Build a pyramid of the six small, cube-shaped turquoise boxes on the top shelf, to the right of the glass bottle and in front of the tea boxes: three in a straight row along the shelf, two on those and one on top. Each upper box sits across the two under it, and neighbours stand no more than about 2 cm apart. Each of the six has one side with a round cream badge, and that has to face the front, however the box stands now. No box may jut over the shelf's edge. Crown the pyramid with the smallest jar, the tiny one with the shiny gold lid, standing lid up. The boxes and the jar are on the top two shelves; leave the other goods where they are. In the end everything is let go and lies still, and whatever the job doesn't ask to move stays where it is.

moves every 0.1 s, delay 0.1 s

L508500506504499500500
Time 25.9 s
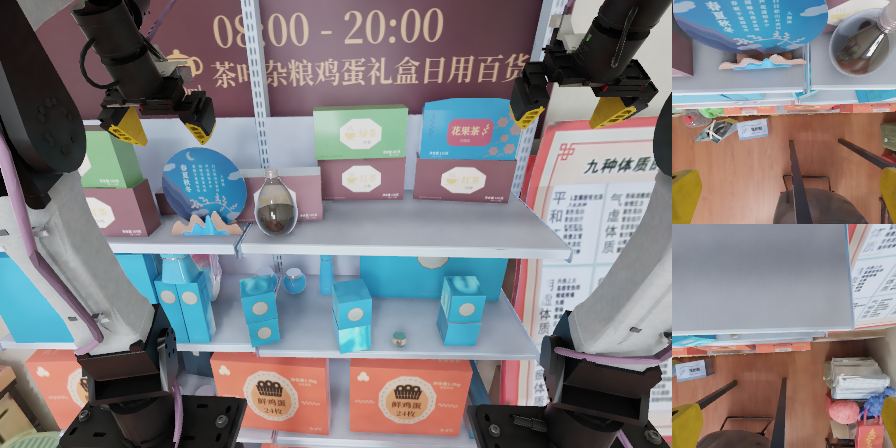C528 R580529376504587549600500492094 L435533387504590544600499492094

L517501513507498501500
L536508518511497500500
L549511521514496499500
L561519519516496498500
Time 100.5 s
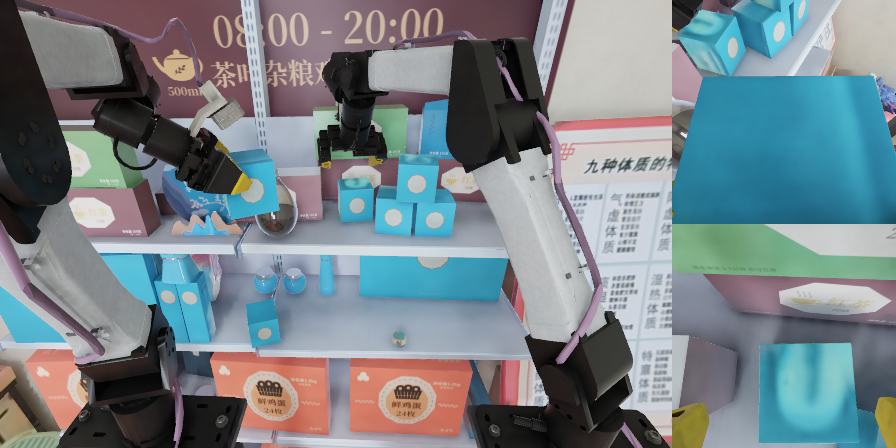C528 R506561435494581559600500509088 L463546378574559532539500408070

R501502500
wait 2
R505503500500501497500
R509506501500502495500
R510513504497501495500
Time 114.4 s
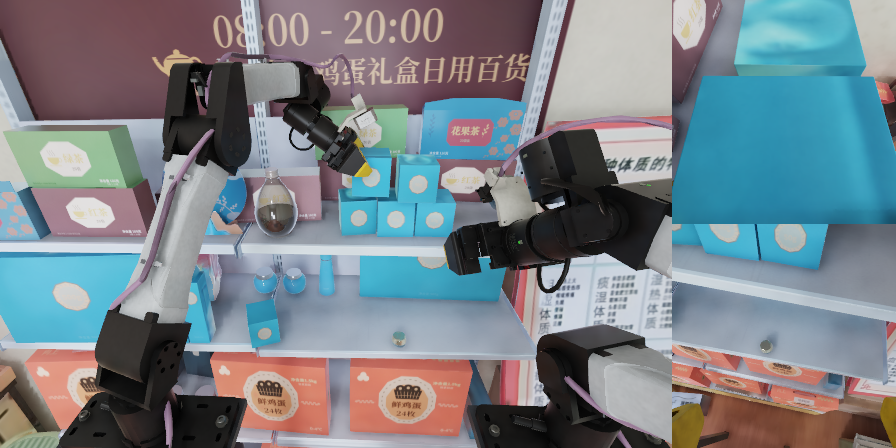C528 R554573361489564576599498517093 L518557420579561492492497400070

R494502500499497501500 L506493500503501498490
R495502500 L506492499503501498490
R496502501 L506492499503501498490
R497502501 L505492499502501498490
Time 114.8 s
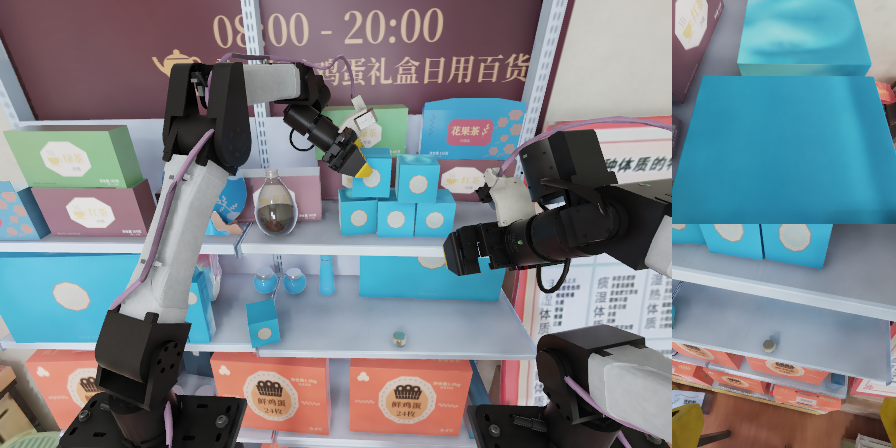C528 R554573361487564576598499518093 L518558420579561492492497400070

R498501501 L504492498
L502493499
R500498501 L501493499
L501493500
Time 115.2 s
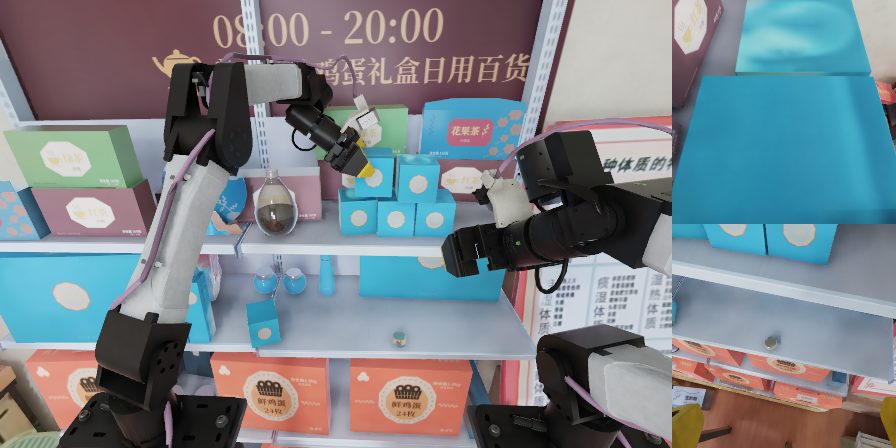C528 R553574361487565575598499519093 L519558420579560492492498400070

L501493500
L501493500
L500495499
L500496499
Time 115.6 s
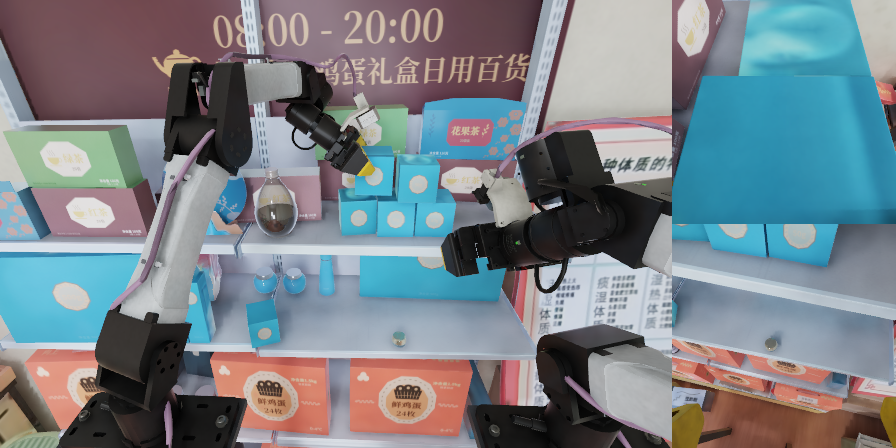C528 R553574361486565575598499519093 L519557420580560493492499400070

L500498498
hold
hold
hold
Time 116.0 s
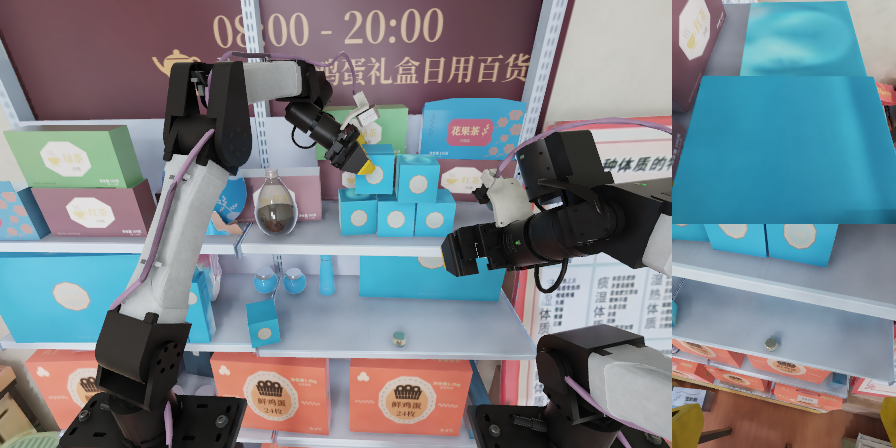C528 R553574361486565575598499519093 L519556420580559493492499400070

hold
L500502500
L500503500
L500503500
R490501510500500502500 L502506502501499500490
R481501520501501503500 L504510505502499499490
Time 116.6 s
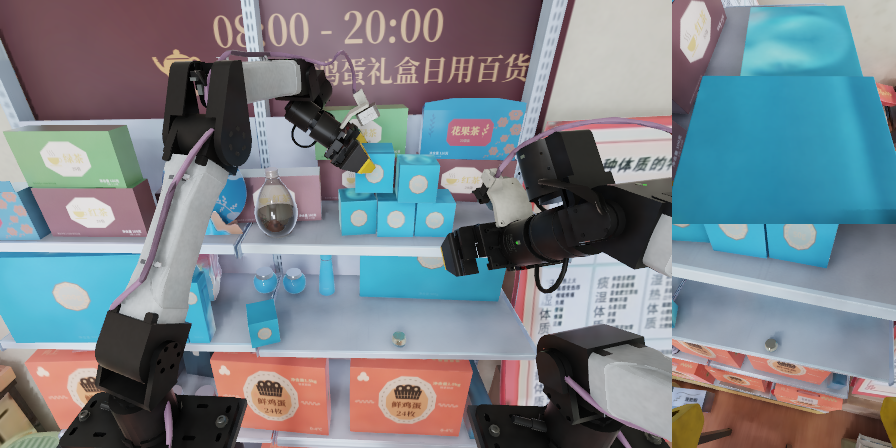C528 R553574361486564575598499519093 L519555420580559493492499400070

R462512529499500504500 L503516502500499500490
R451520534499502504500 L502519500498499501490
R439528533500504503500 L501514499
R433530532502506503500 L501507501
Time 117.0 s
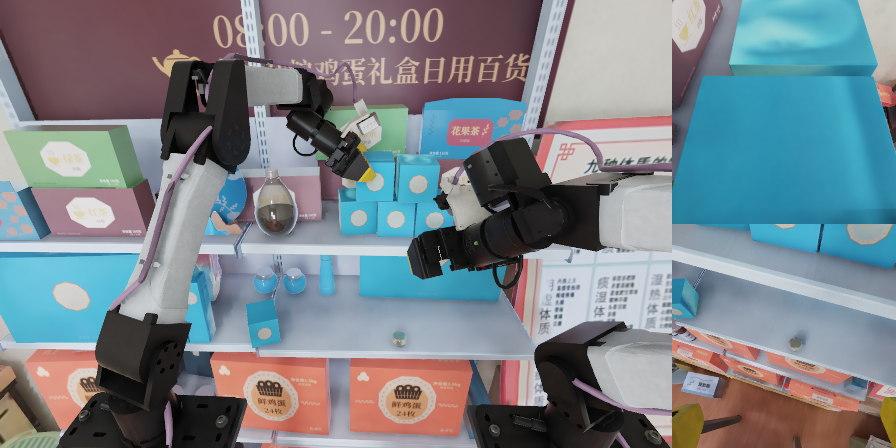C528 R538581367479570568596501528093 L520560420580559492492497400070

R433533529504508502500 L500506501
R435534528505509502500 L500506501
R434529530509509503500 L500506501
R433531529510508503500 L500506501
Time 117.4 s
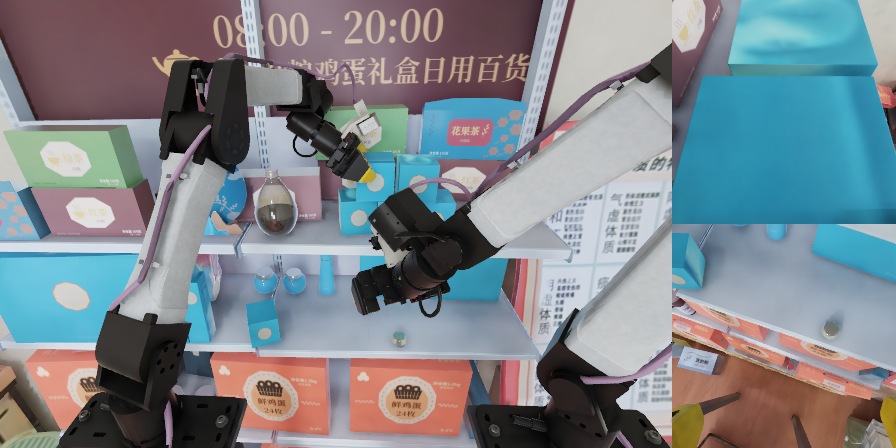C528 R517601370483578560595497531093 L520560420580559492492497400070

R435536526510507502500 L500505501
R437540523510507501500 L500505501
R439542522510507501500 L500505501500500501526
R441545521510506501500 L500505501500500501526
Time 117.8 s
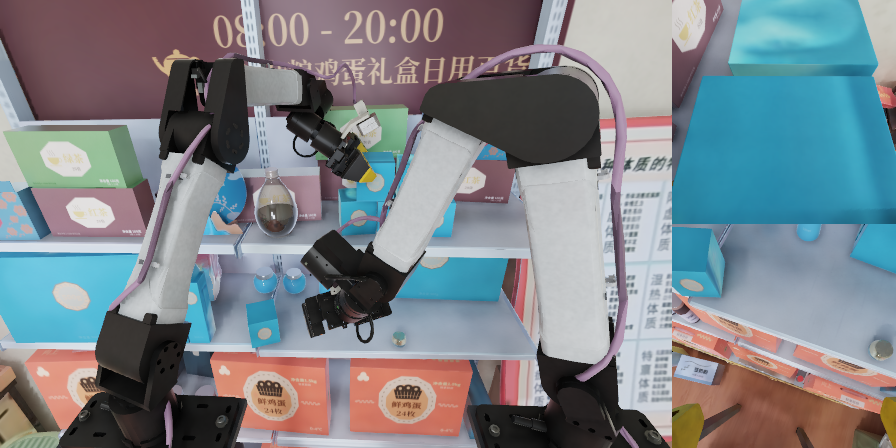C528 R496617375485576563595493531093 L520560420581559493493497400071

R444547522510506500500 L487501500499500501522
R446549522509505499500 L472496500
R447548526508504499500 L455490499497499502500
R448546528506504498500 L442484499497498502500
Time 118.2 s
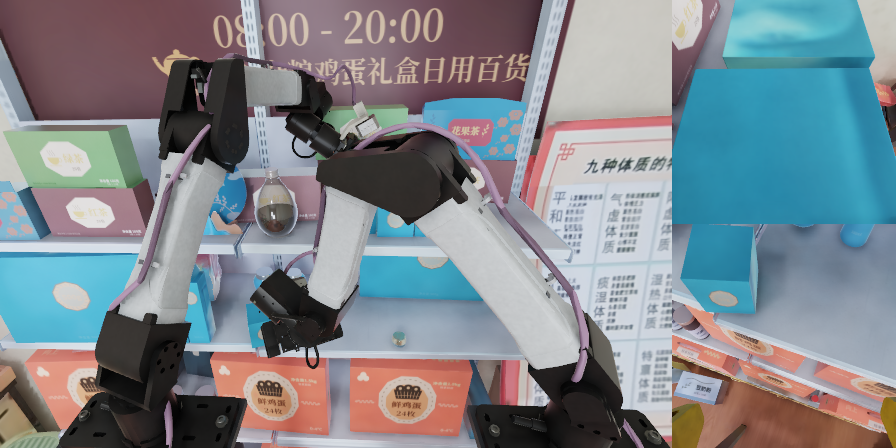C528 R474633381484571568595492531093 L517561419580560492492497400093

R454533540503504500500 L431470497496491505500
R460523547501504500500 L428460492495485508500
R473516545500503500500 L435453481493472513474
R485518543499503500500 L441453473492460518474
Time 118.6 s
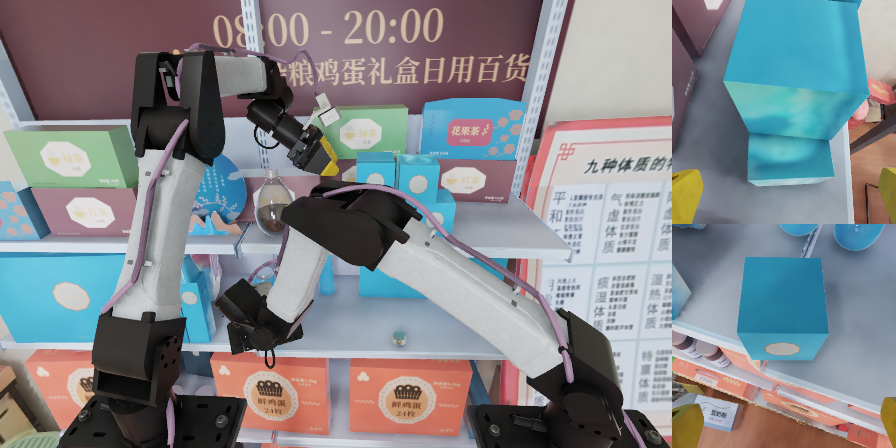C528 R454640395479566572596498529093 L497554421578563499504493400088

R497521527498502498500 L446469465489451519486
R501523514498501497500 L447482469489446518500
R505521502498500495500 L441502478488443516500
R506518499498500495500 L436515486489441514500
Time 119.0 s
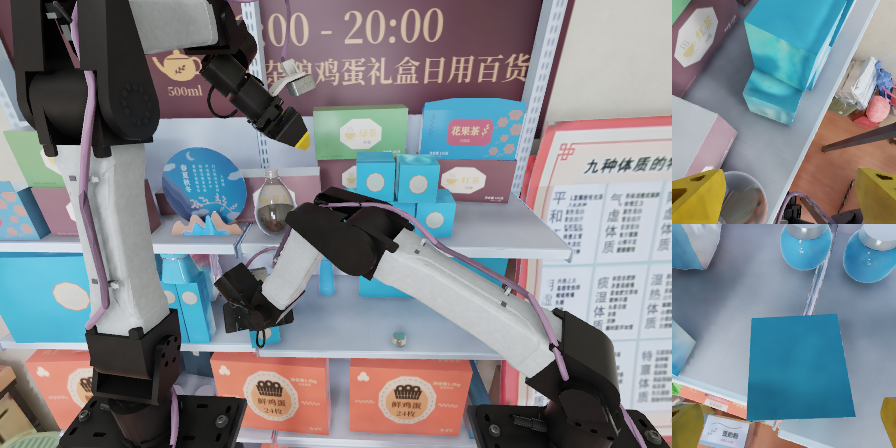C528 R449641406478564574596502527093 L482541407562575524546491411068

R506516497498500495500 L429524491490440512500
R506516498498500496500 L422526494492440511500
R506515498499500496500 L420526497495442510500
R506515498499500496500 L423527497496445510500
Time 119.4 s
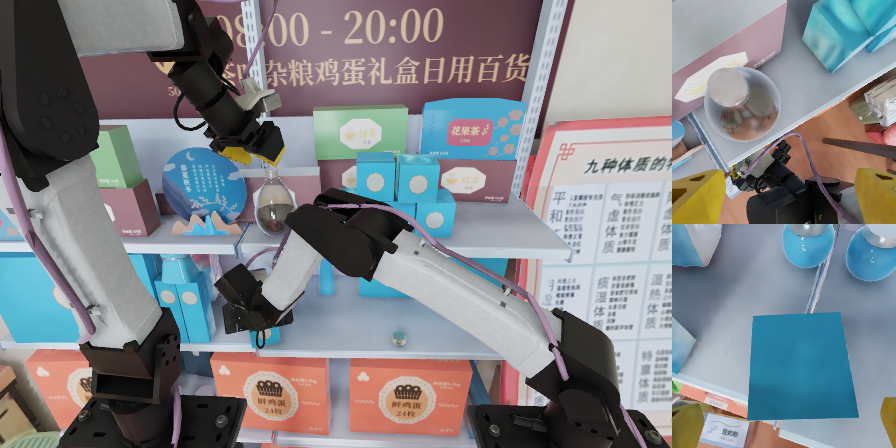C528 R449641406478564573596502527093 L464548399534585541585490448068

R506514497499501496500 L436526496497455509500
R505510498499501497500 L446523496498463509500
R503503500 L462516497499475508500
R501498502 L473511498499484507500
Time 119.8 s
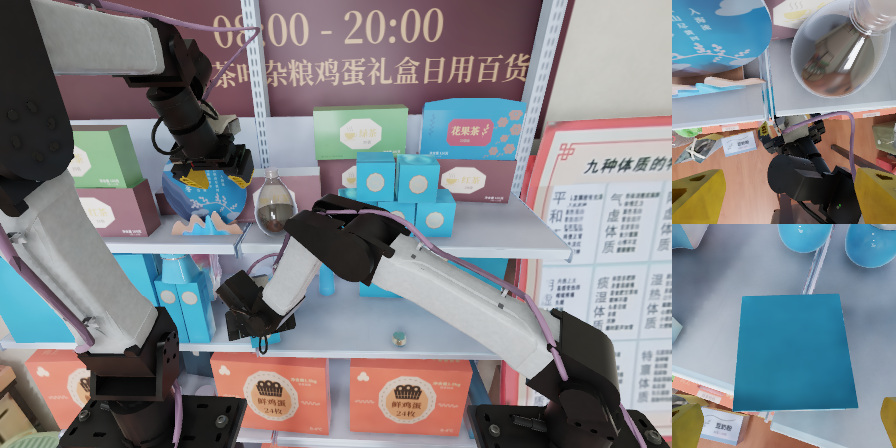C528 R450646405480567572596499528093 L448557396510589545599495487068

R500497502 L482505501500491505500
R500497502 L486501502500493504500
R501498501 L487500502500495504500
R500498501 L488500502500495504500
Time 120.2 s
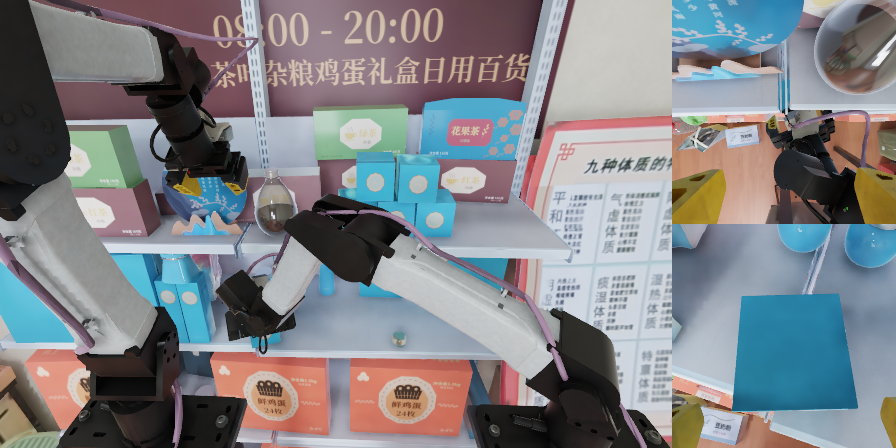C528 R450645405480567572596499527093 L445559395506589544600497493068

L488499502500496504500
L488499502500496503500
L490499502500496503500
L494499502500497502500
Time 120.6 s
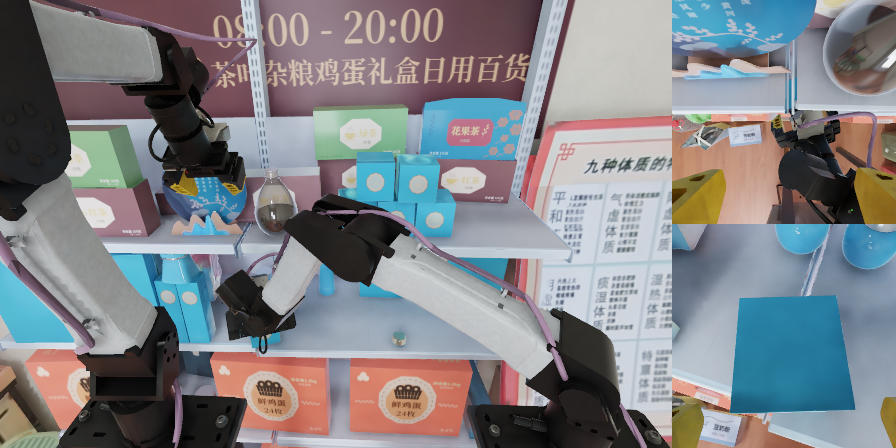C528 R451645405481566572596499527093 L443559395503589545600499496068

L498499502
hold
hold
L501499502
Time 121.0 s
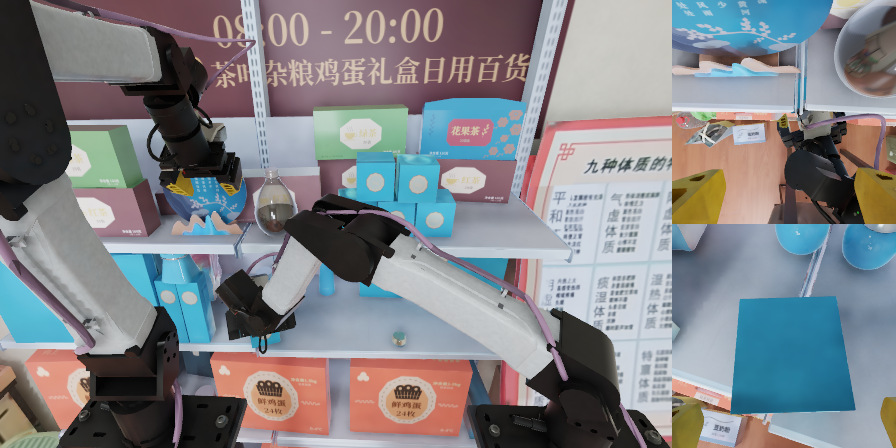C528 R451645405481566573596499527093 L442559395501589545600500498068

hold
hold
hold
hold
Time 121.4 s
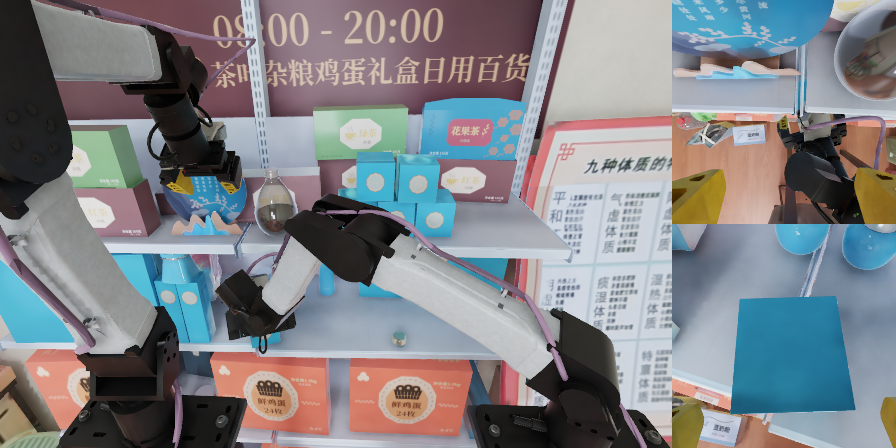C528 R451645405481566572596499527093 L442558396501589545600500498068

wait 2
R502507503500500499500
R504514505499500498500
R503524510499500497500
R506534513497499495500
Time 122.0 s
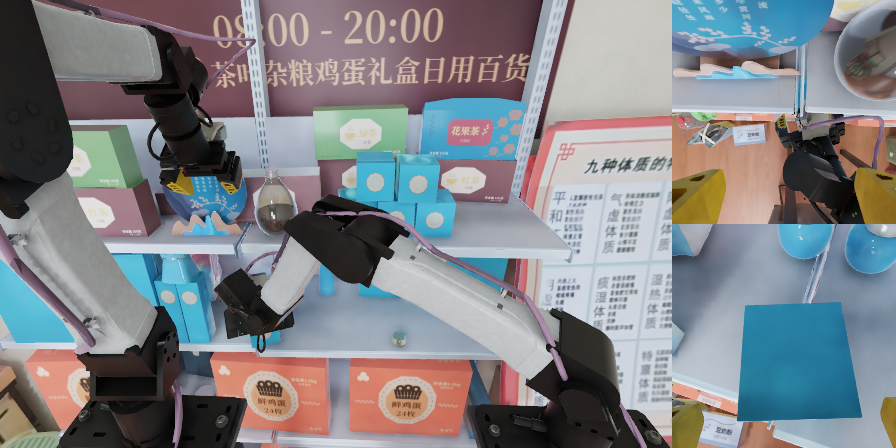C528 R449645406480565573596500527094 L442558396501589545600500498068

R506537516497499495500
R504535517497499496500
R498522514499498498500
R493511510499497500500
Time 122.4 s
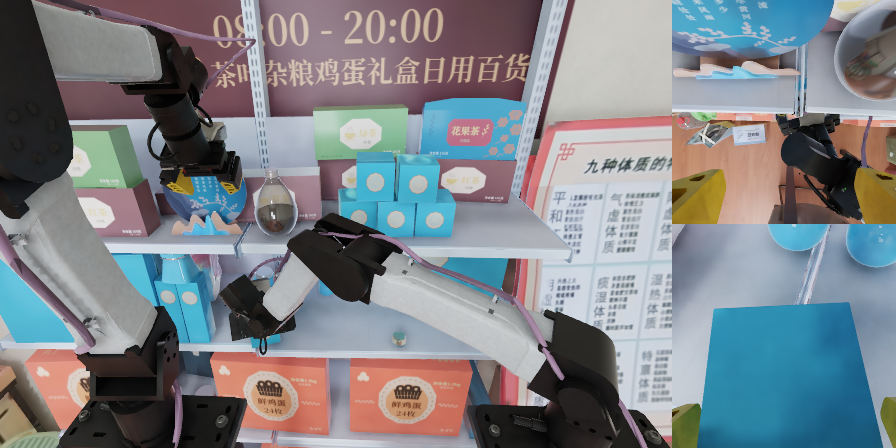C528 R449653412483566573597498524094 L442558396501589545600500498068

R495506504499497500500
R497505501499497500500
R501509499498497499500
R503511497498497498500
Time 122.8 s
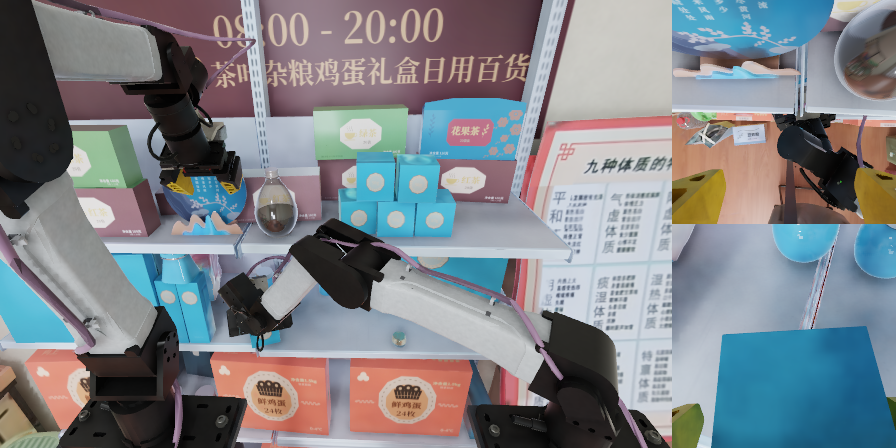C528 R447653415482564574597500524094 L442558396501589545600500498068

R503511497498497498500
R503511498498497498500
R503510498498498498460
R503508499499499499460
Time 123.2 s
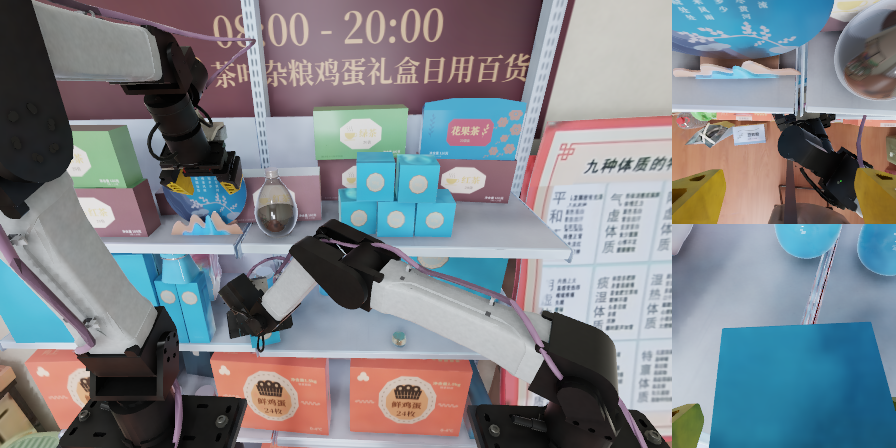C528 R447654414481565573597499526084 L442558396501589545600500498068

R501503499499499500460
R501502499499499500460
R501502499499500500460
R501503499499500500460
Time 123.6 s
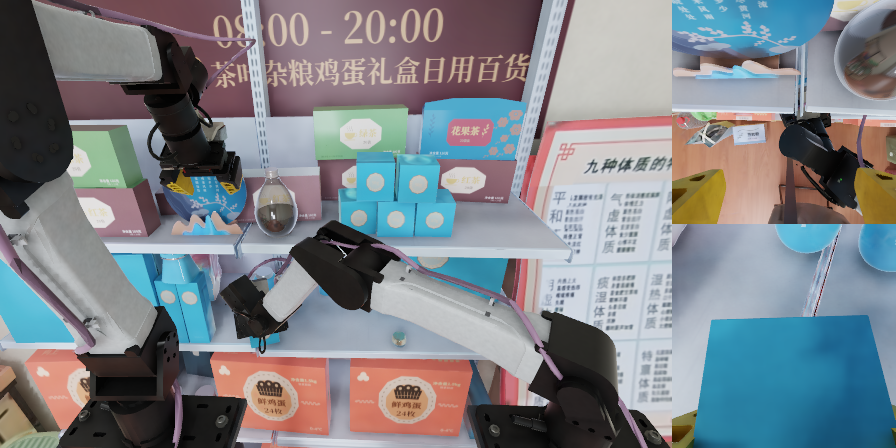C528 R448655414481566573596498527066 L442558396501589545600500498068

R501503499
R501502499
R501502499
R501502499
R501502499
R502502500
R501502499
R501502500
R502502500
R501502500
R501502499
R501502500
R501502500
R502502500
R501502499
R501502500
R501502500
R501502499
R499487497501501502490
R497473494503501503490
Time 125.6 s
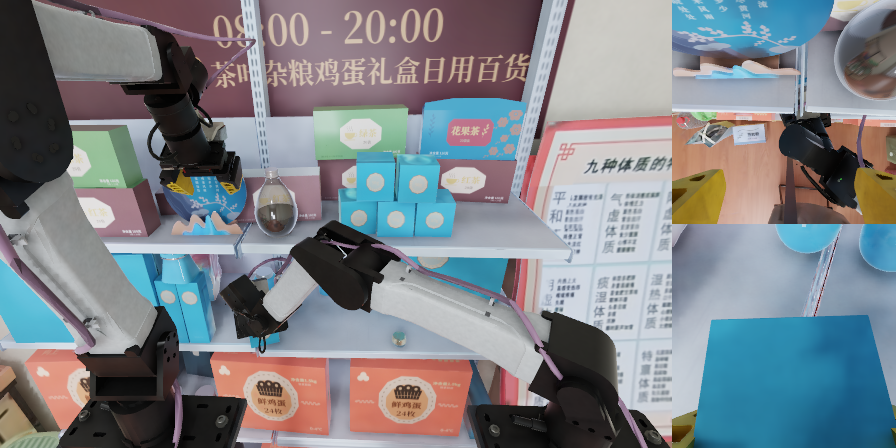C528 R448655414481566573596499527065 L442558396501589545600500498068

R500460477503503502490
R502448461503505500490
R509432449505507497490
R511417442507508496490
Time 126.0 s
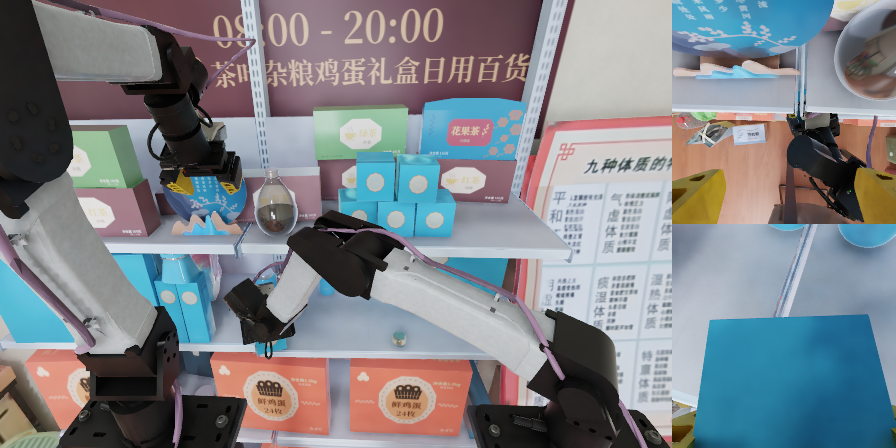C528 R454654406486569571597496524065 L442558396501589545600500498068

R516401450509508498490
R519389464511509500490
R524383477512509502490
R531385485511509501490
